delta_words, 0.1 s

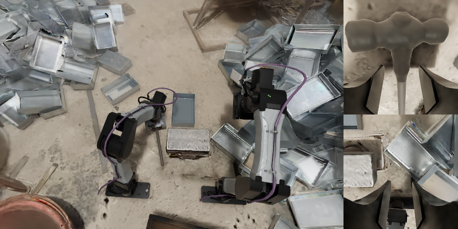R 269 636 384, 2 87 48, 100 1 -6, 34. L -89 897 475, -5 94 32, 98 -1 17, 55. Camera 919, 0 85 53, 100 0 0

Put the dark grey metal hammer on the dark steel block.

R right 0 open 1 L left 3 down 3 near 1 tipnear 1 tipleft 1 close 1
